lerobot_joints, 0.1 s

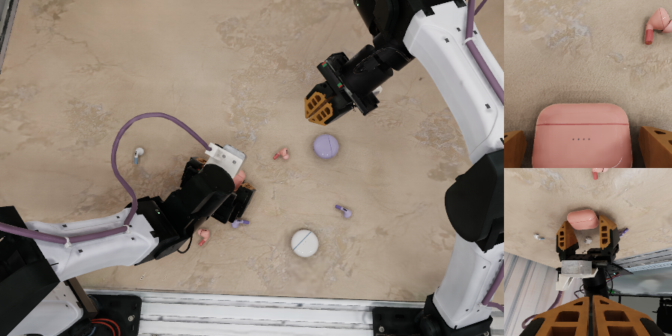R joints 19 119 114 -92 -42 64, 316 -75 181, -31 59 -74, -78 -61 -16, 0. L joints -50 90 28 13 -16 -17, 257 68 14, 63 -31 -72, -46 -89 -2, 73. Camera 18 16 802, 31 0 -95, 4 -100 1
{"right_j1.pos": 19.1, "right_j2.pos": 119.3, "right_j3.pos": 113.6, "right_j4.pos": -91.8, "right_j5.pos": -42.0, "right_j6.pos": 64.2, "right_grip.pos": 0, "left_j1.pos": -50.3, "left_j2.pos": 89.7, "left_j3.pos": 28.1, "left_j4.pos": 13.4, "left_j5.pos": -15.9, "left_j6.pos": -17.3, "left_grip.pos": 79}

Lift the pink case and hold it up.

{"right_j1.pos": 19.1, "right_j2.pos": 119.4, "right_j3.pos": 113.8, "right_j4.pos": -94.0, "right_j5.pos": -41.8, "right_j6.pos": 64.2, "right_grip.pos": 0, "left_j1.pos": -49.6, "left_j2.pos": 89.7, "left_j3.pos": 27.5, "left_j4.pos": 14.2, "left_j5.pos": -14.3, "left_j6.pos": -16.0, "left_grip.pos": 72}
